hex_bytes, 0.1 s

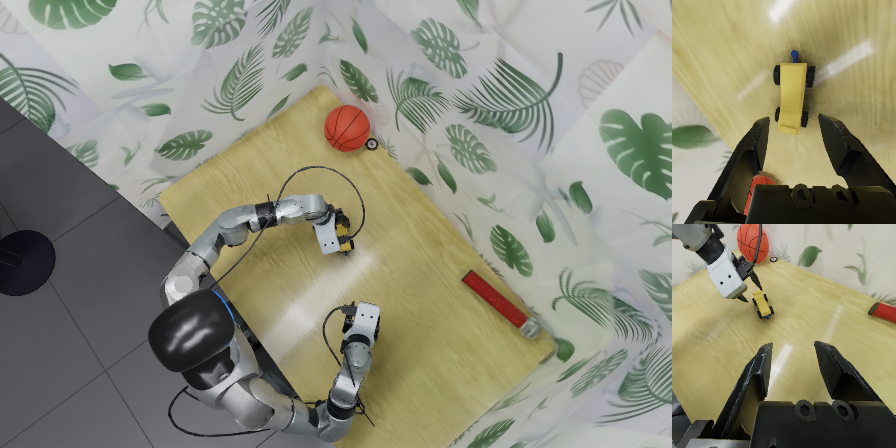R 64 1194 158, 14 61 78, 97 7 -23, 44. L 0 1303 381, 32 95 -2, -93 31 -19, 50. Camera 1370, 0 96 29, 100 0 0

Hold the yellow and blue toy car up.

8008008008008008007977FD7F883F800800800633
